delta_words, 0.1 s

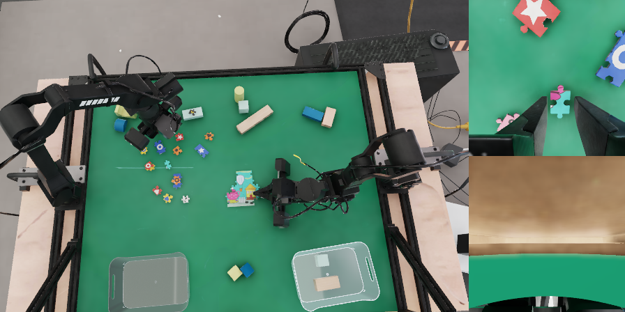R 54 961 182, -90 43 6, -7 0 -100, 0. L -241 956 382, -1 100 1, -59 1 -81, 20. Camera 971, -1 96 29, 100 1 0

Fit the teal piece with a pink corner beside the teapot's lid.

R right 3 down 6 tipright 1 L left 1 down 5 tipaway 0 open 1
